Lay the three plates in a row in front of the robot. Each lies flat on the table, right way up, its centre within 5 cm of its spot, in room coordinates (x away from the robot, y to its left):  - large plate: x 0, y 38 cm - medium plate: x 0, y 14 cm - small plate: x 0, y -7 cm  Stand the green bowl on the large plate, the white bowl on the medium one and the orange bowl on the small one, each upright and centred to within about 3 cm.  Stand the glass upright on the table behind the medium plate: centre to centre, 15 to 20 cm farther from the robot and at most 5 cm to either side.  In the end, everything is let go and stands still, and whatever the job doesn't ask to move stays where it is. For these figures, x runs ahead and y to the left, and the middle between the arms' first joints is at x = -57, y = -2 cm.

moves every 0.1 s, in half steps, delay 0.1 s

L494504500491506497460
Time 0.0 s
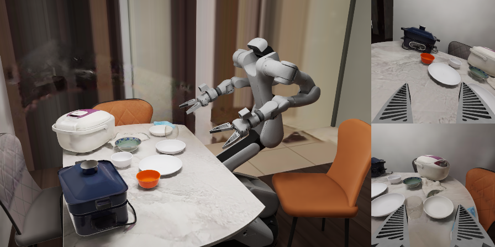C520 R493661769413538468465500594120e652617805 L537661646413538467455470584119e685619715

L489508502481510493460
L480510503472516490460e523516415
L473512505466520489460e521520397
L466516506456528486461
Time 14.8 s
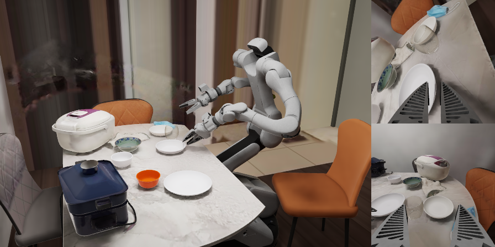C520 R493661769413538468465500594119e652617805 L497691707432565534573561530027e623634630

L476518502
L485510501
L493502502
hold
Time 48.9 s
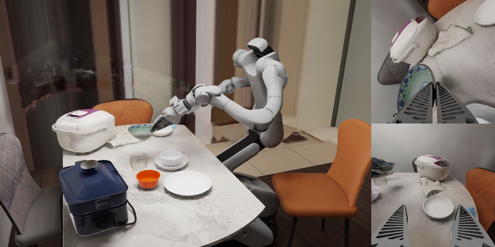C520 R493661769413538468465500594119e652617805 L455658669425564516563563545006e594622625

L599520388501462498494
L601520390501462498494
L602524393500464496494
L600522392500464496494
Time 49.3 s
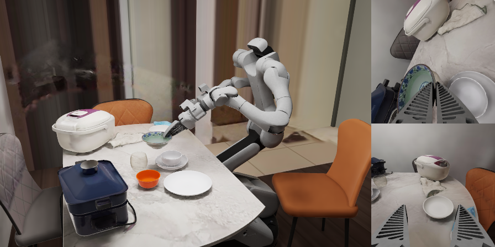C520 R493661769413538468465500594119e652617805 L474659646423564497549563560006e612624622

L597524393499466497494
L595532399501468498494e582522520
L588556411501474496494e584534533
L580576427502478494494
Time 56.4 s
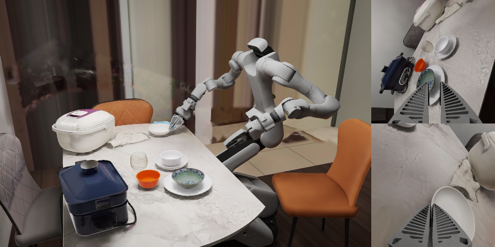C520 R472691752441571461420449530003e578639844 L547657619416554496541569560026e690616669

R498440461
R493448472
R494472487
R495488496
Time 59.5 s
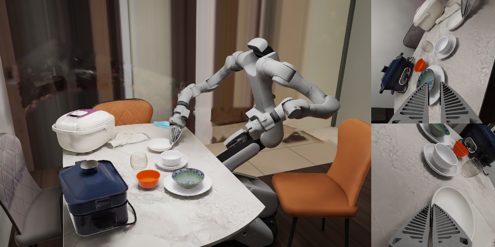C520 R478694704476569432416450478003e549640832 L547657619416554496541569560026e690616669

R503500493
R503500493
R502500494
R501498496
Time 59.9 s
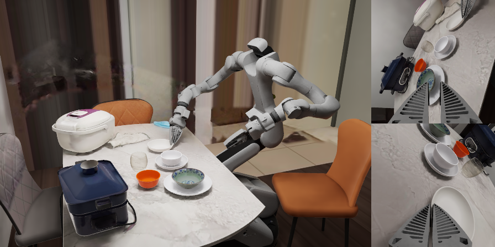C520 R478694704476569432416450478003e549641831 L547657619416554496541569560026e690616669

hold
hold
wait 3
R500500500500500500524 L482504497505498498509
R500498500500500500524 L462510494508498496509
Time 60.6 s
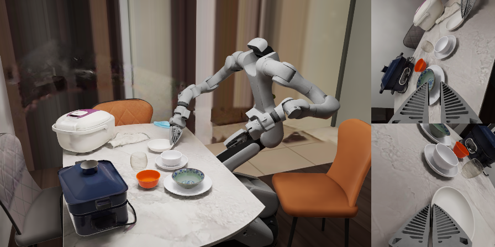C520 R478694704476569431417449478006e549641831 L547657619416554496541568560028e689616667

R507486509500500500518 L424514493512498496506
R513474518 L400518486515498495500
R517470528 L379516481515496493500
R524470532 L369516479518496492500
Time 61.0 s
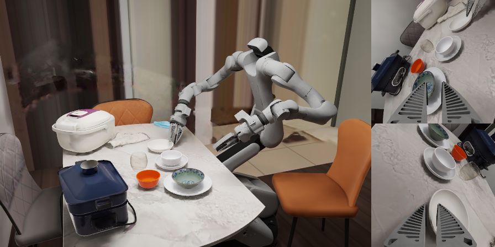C520 R479689705476568431418448478026e550639834 L532662618419558500543560568034e679620652

R524458550 L364512475517496494500
R525448565 L363508468515494493500
R523462575503506497500 L370504466515494495500e371480411
R525478577501510496500 L374500466514494497500e373476427
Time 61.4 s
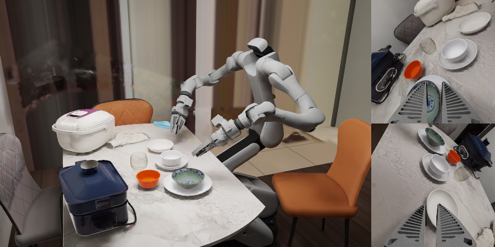C520 R481677714474567430418447480026e553633842 L507668616423563508545546577034e654622632

R522494579500512496500 L383500465512494496500
R524506579500512496500 L385494466512494496500
R525508588498516495500 L391488466511494498500
R519502597497518497500 L396488470511494498500
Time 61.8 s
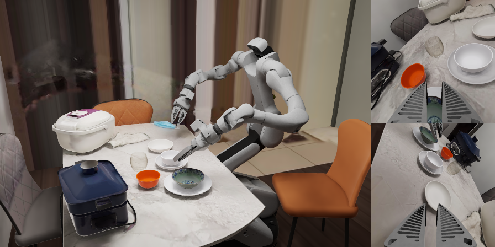C520 R481670729466565432418445488026e566627851 L486674613427567513545534582034e631619621

R521500617495522496500 L417488478511496500500
R516492630494526498500 L434484482508496501500
R515490638493528497500 L464488489
R510486638492528499500 L484490496
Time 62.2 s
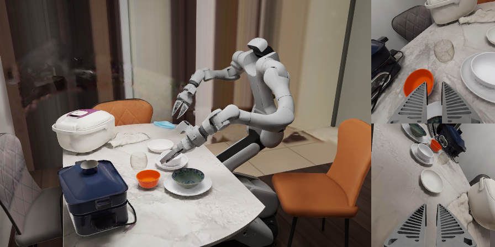C520 R481665752454561436418443503026e591628853 L472674610428567515544527586034e616618619

R508484639493530502500 L496496499
R506480639493530502500
R506480628492526499500
R505482617492524499500
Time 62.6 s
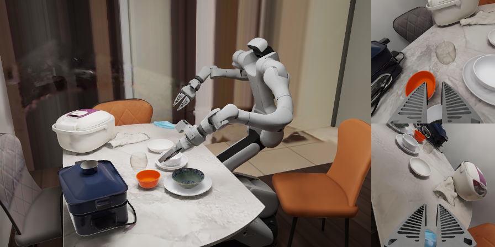C520 R481660779441557443422441522026e613627848 L471673609427567515543528586034e614618619

R504488587496518500500
R504494559496512500500
R502496529498506499500
R504500512
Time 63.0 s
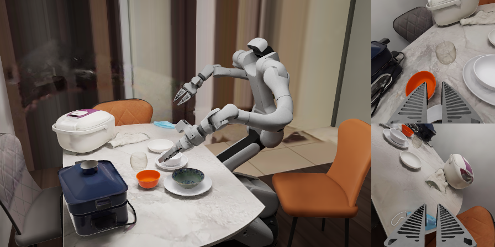C520 R481657794434554448426441532026e622626844 L471673609427567515543528586034e614618619

R504502501
R503502503
R502502505
R502502505
hold
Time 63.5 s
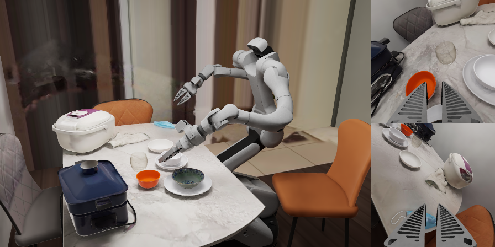C520 R481657795434554448426441532026e622626844 L471673609427567515543528586034e614618619

hold
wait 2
L487516501
L473532505
L459538506
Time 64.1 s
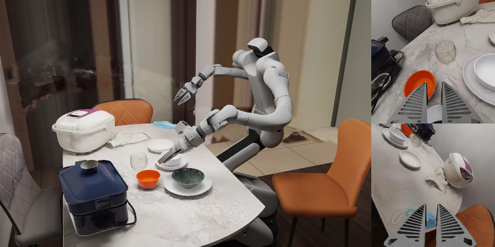C520 R481657795434555448426441533026e622625844 L469676610428568515544527586034e612618619

L453538506
L462534505
L470526500
L477524498
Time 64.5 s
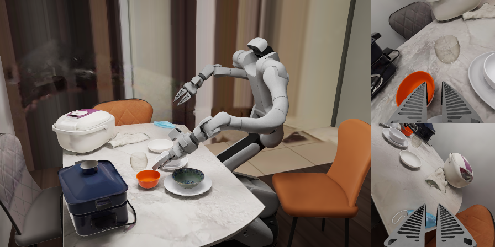C520 R481657795434555448426441533026e622625844 L463684611428568515544527586034e606621621

L480524497
L482524497
L482522497
L488510498
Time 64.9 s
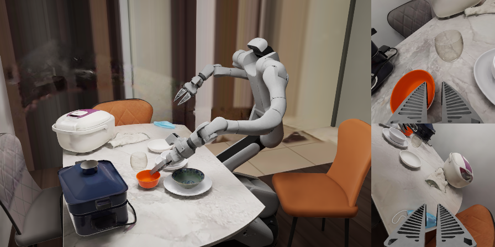C520 R481657795434555448426441533026e622625844 L459690611428567515544527586034e602622622

L494500498
L496496499
L496498499
L496498499
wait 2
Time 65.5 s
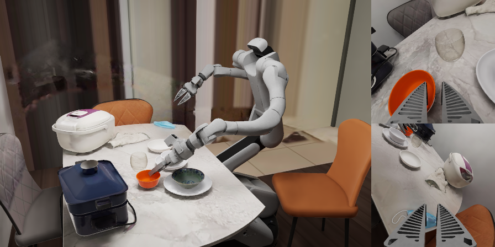C520 R481657795434555448426441533026e622625844 L458691611427567515543527586034e601622623

hold
hold
L500498500499500502465
L500498500500500500465
L502498501500500500483
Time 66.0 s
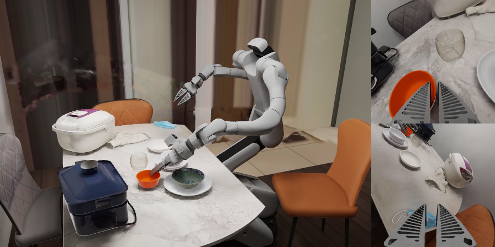C520 R481657795434555448426441533026e622625844 L458690610427567515543528586011e601622623

L503498499500500500495
L503482503500500500495
L501462509500500500495
L503444516
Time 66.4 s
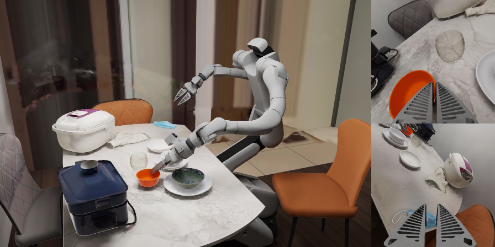C520 R481657795434555448426441533026e622625844 L458688611427567515543528586006e601622623

L502436518
L502418522
L503402527
L502392529
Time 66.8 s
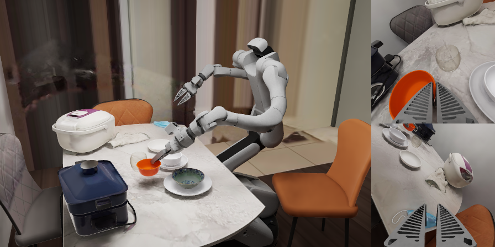C520 R481657795434555448426441533026e622625844 L459675615427567515544528586006e603619621

L502392529
L501414522
L501436515
L501468509
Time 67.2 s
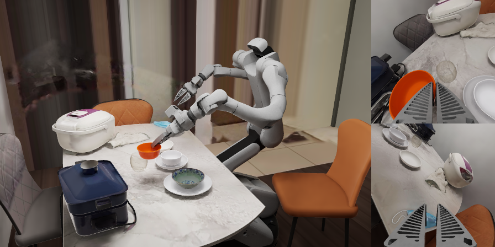C520 R481657795434555448426441533026e622625844 L459656620427567515543528586006e602614619

L499486504
L499496502
hold
hold
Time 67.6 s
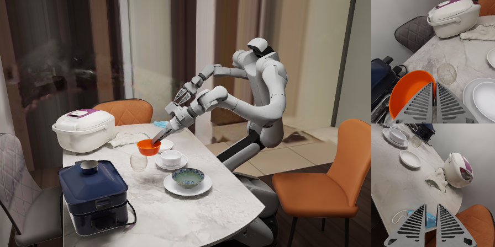C520 R481657795434555448426441533026e622625844 L459654620427567515543528585006e602614618

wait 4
L503504520500504500495
L506508543500508500495
L511516579500514500495
L514524606502518501495
L515530625502522501495
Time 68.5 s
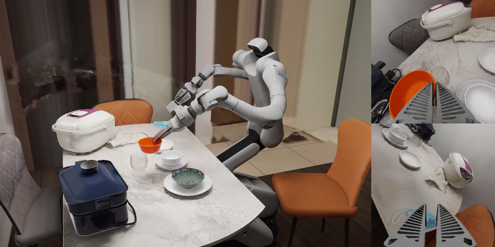C520 R481657795434555448426441533026e622625844 L460655630428566520549528582006e602616619

L515530632499524502495
L516528636499526502495
L516526636501526503495
L514524635501524503495
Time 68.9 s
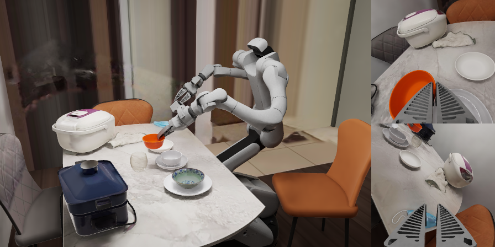C520 R481657795434555448426441533026e622625844 L464662660433566534563528572006e602621622

L514524635500524504495
L514522633500524504495
L514522633500524504495
L512526628500524504495
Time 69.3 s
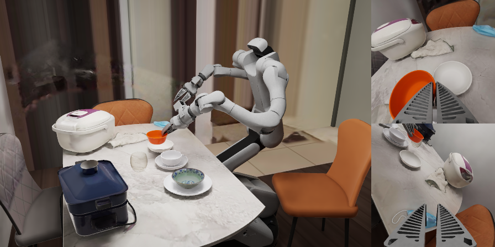C520 R481657795434555448426441533026e622625844 L467667683438565543573528563006e600626625

L510528621500524504495
L508542599499518502495
L502558580499514502495
L500568547501508503495
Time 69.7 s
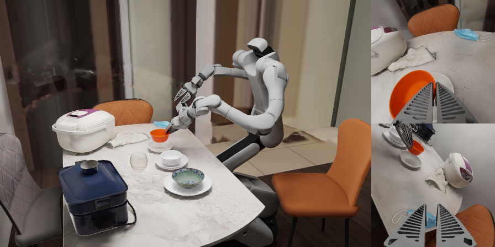C520 R481657795434555448426441533026e622625844 L470676705444565552581529551006e596630630

L500574523
L501560509
L502542505
L499520502
